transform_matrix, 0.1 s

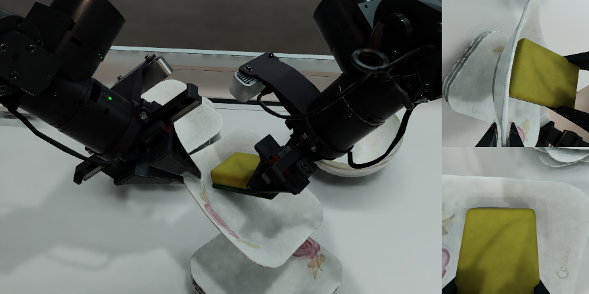R 325 -53 187, 6 53 -85, 82 -51 -26, 47. L 309 35 200, 11 -66 -75, 5 -75 66, 9. Camera -25 -28 609, 67 5 -74, 8 -100 0
right matrix: 0.566 0.823 0.057 0.325 0.682 -0.505 0.529 -0.053 0.464 -0.260 -0.847 0.187; gripper: 0.047
left matrix: 0.993 0.050 0.111 0.309 0.111 -0.746 -0.657 0.035 0.049 0.664 -0.746 0.200; gripper: 0.009

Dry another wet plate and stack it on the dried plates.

right matrix: 0.563 0.824 0.058 0.307 0.680 -0.502 0.534 -0.073 0.469 -0.261 -0.843 0.175; gripper: 0.002
left matrix: 0.991 0.039 0.124 0.311 0.112 -0.741 -0.662 0.035 0.066 0.671 -0.739 0.202; gripper: 0.000
